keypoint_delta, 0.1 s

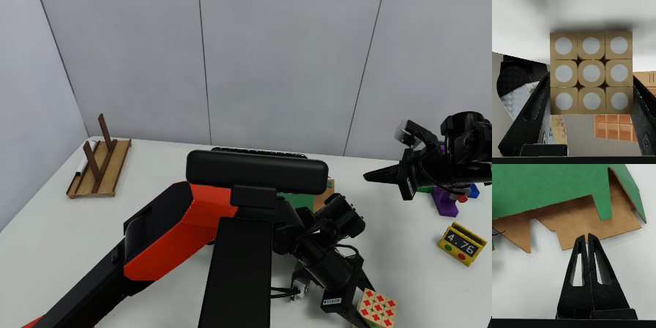R 260 440 502, -76 49 42, 48 0 88, 0. L 213 549 284, 68 64 -36, 47 0 88, 55. Camera 593, 0 63 78, 100 0 0

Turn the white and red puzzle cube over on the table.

R500500500500500500500500500 L501501501510503522486501478
